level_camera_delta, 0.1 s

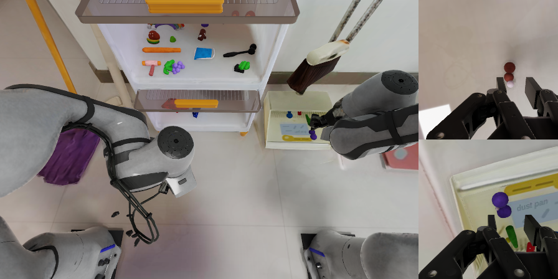R 424 646 354, 5 98 20, -96 0 28, 43. L -147 655 170, -24 97 5, 26 1 97, 33. Camera 711, -1 90 43, 100 1 0

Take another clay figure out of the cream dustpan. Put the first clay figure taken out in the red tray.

R501507495500500500499 L493506502500503500501
